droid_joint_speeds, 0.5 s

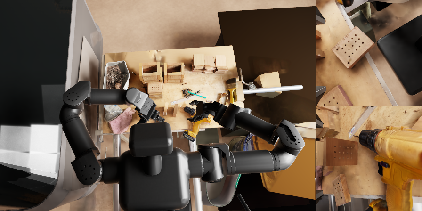R joints -8 -96 34 -136 129 -20 -28, 304 -222 129, 16 63 -76, -97 24 -1, 88. L joints -94 27 -111 -114 -22 -29 -53, 276 -19 117, -7 -23 -97, 50 83 -23, 88. Camera 1 -27 1258, 30 -1 -95, -6 -100 -1

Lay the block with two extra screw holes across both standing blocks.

[0.01, -0.12, 0.06, 0.01, -0.02, 0.14, 0.01, 0.17, 0.24, -0.17, 0.08, -0.01, 0.79, 1.24, -0.46, 0.17]
